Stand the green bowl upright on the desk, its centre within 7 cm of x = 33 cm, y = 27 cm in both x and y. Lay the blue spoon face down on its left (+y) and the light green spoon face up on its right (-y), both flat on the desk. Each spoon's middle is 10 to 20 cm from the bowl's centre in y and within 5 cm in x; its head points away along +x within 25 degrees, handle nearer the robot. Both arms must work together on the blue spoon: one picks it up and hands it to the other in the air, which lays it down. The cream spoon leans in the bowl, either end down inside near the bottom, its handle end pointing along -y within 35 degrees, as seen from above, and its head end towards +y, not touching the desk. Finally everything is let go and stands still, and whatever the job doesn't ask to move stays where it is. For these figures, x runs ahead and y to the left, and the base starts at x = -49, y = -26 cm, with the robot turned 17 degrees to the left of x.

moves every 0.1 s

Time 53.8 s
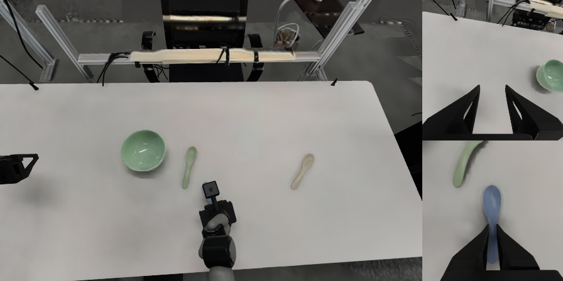C568 R512691267486588545595499531014e516622165 L377654296510573567599483504049e390620184

R499501499500500500487
R498501499499500501487
R498501499500500501487
R498490499
R499479499
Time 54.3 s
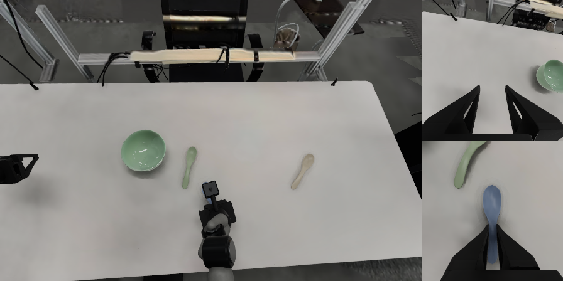C568 R511689267486588545595499531014e516622165 L377654296510573567599483504049e390620184

R500471501
R501474499
R502485499
R501495499
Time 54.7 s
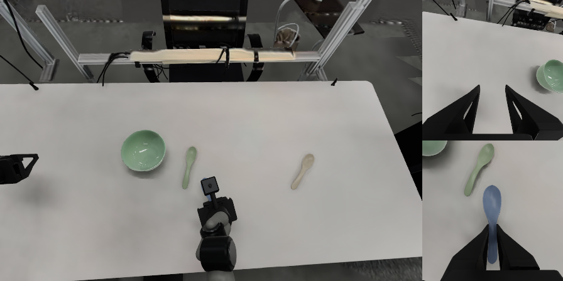C568 R511680268486587546595499531014e518621164 L377654296510573567599483504049e390620184

R501500498
R501500498
hold
hold
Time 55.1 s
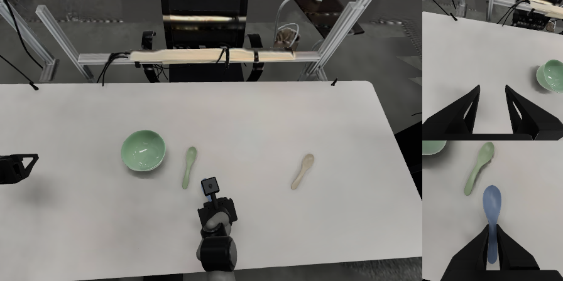C568 R511680268486588546595499531014e518621164 L377654296510573567599483504049e390620184

hold
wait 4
R495496503500500505490 L510500498500502495500
R489492505500501510490 L520499495500503490500
R484487510502501514490 L532499492501506485500
